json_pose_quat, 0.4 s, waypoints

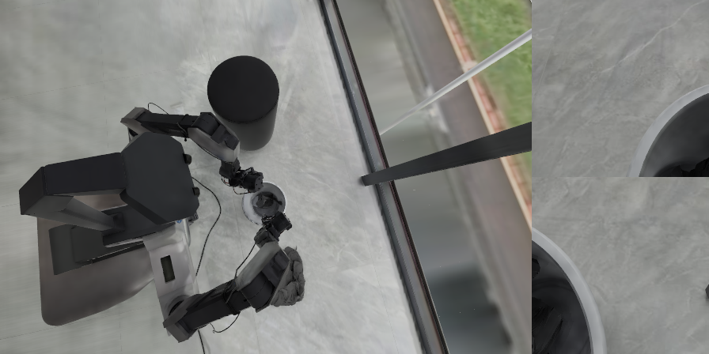R 334 -186 311, 18 -2 -98, -3 -100 1, 78. L 344 44 309, 50 -1 -86, -2 -100 0, 60. Camera 331 -94 1205, 5 16 -99, 95 -31 0
{"right": {"position": [0.334, -0.186, 0.311], "rotation": [0.006, 0.996, -0.013, 0.088], "gripper": 0.078}, "left": {"position": [0.344, 0.044, 0.309], "rotation": [0.004, 0.966, -0.009, 0.260], "gripper": 0.060}}

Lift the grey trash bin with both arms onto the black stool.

{"right": {"position": [0.337, -0.174, 0.312], "rotation": [0.000, 0.996, -0.010, 0.087], "gripper": 0.080}}
